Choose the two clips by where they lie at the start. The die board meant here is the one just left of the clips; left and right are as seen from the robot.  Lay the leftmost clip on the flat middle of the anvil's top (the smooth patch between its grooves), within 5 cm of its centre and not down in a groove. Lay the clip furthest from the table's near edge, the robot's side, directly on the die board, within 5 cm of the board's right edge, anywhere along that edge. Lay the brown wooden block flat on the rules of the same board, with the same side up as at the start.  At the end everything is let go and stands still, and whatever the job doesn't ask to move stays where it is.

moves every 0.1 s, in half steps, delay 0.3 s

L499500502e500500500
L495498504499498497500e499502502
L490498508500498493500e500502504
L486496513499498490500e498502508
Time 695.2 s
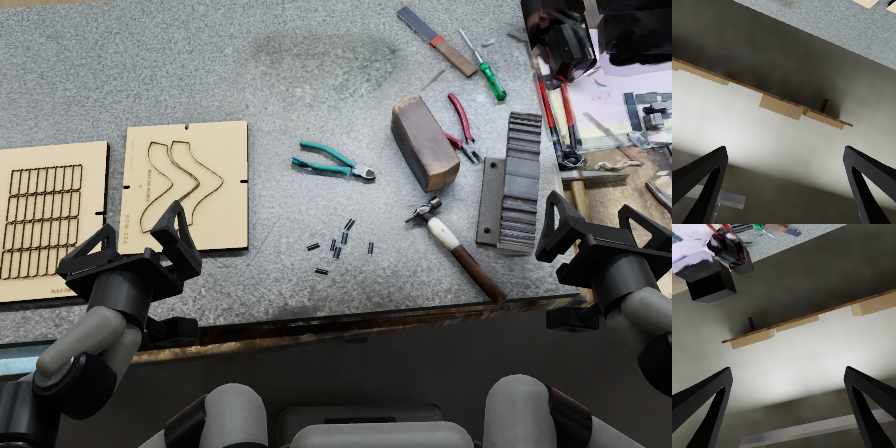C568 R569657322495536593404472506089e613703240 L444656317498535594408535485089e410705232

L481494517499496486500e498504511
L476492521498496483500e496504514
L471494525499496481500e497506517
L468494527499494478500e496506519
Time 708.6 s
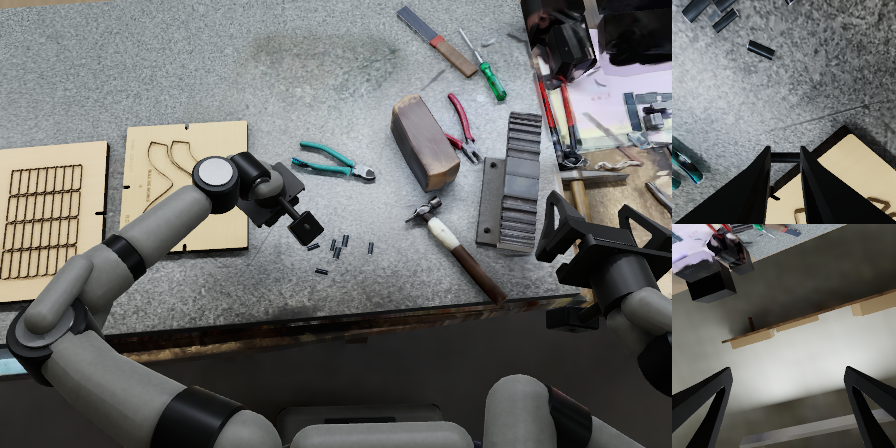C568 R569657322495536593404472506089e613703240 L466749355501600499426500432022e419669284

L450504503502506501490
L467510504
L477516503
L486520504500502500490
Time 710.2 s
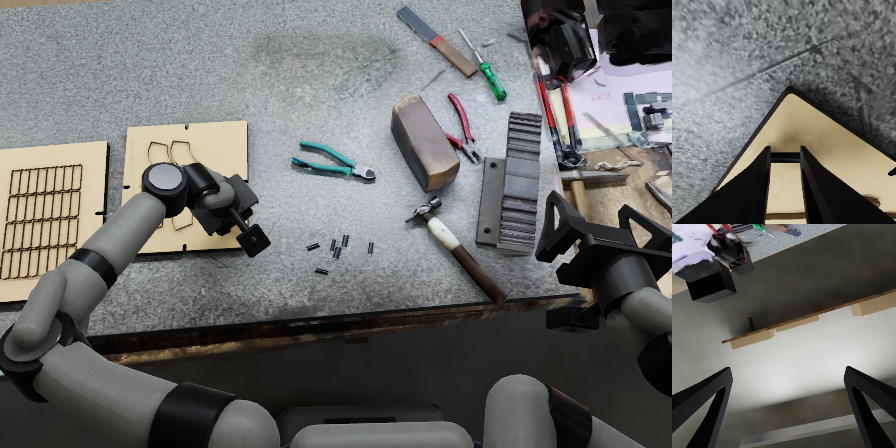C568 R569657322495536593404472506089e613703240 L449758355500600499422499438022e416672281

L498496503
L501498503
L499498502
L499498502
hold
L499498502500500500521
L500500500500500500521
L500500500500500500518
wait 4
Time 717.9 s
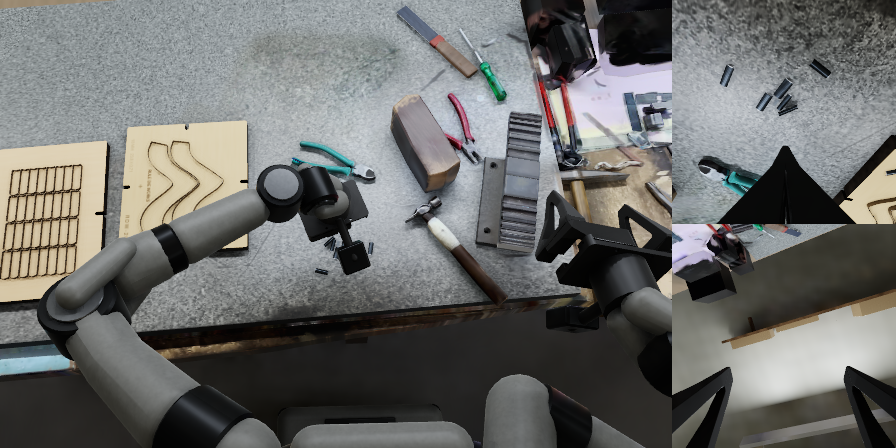C568 R569657322495536593404472506089e613703240 L497743349496600507408499462000e427671293

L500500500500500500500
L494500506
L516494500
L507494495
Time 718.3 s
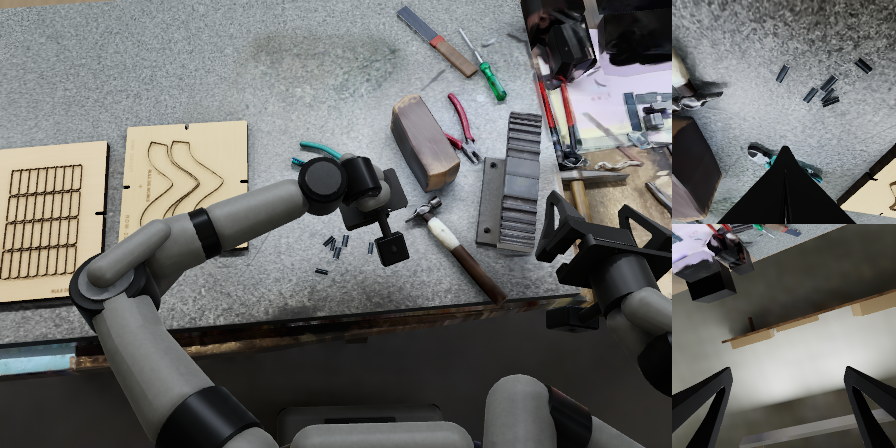C568 R569657322495536593404472506089e613703240 L507737352495599512407500463000e434670299

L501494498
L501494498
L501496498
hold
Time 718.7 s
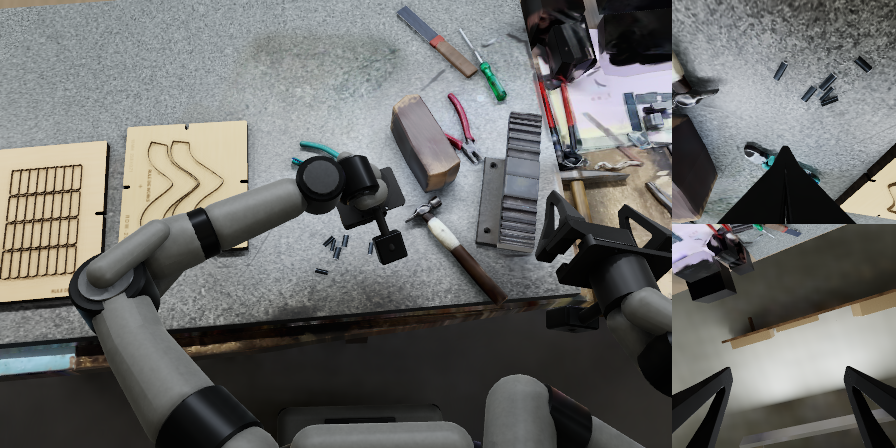C568 R569657322495536593404472506089e613703240 L508738352495599511407500463000e434671298

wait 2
L481514496497486498538
L465528493494470494538
L454538492492462493530
L453546489490464494510e479500481
L460544488491464492500e484500484
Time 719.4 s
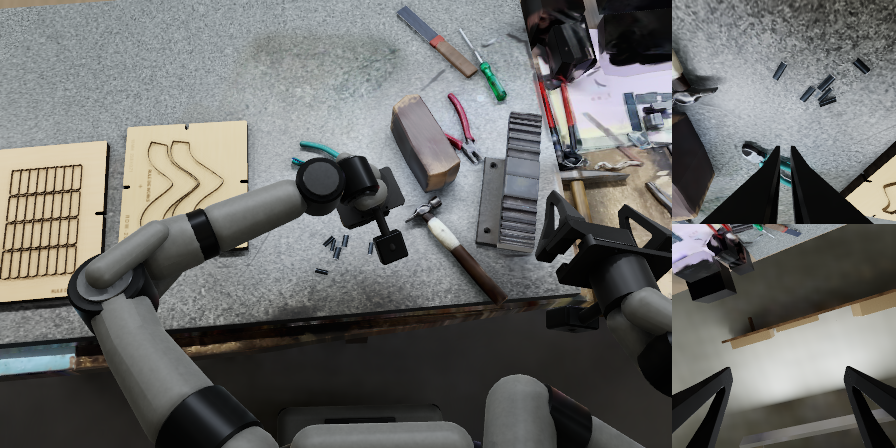C568 R569657322495536593404472506089e613703240 L506738352495599511409500458018e433671298

L464538495492466493500
L472524500496476495500
L486526496497488498500
L490528497498494499500
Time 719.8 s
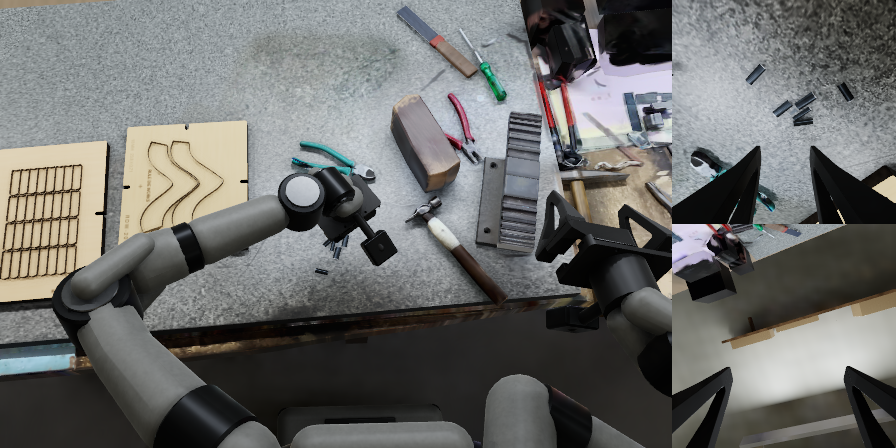C568 R569657322495536593404472506089e613703240 L497747350498600503425501434037e429672294

L490530497498494499500
L490526501
L489520503501496498500
L490518501501496498500
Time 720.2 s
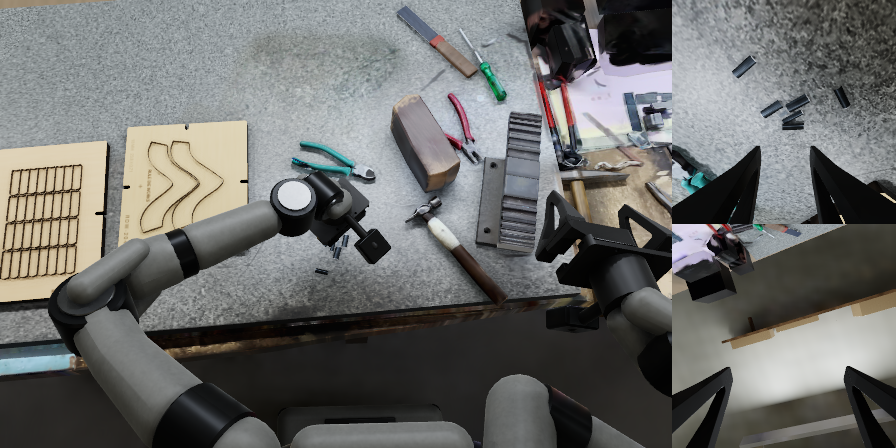C568 R569657322495536593404472506089e613703240 L496750349499600501428500430037e428673293

L490518501500496500500
L491518499500496500500
L492518502500496500500
L495512501
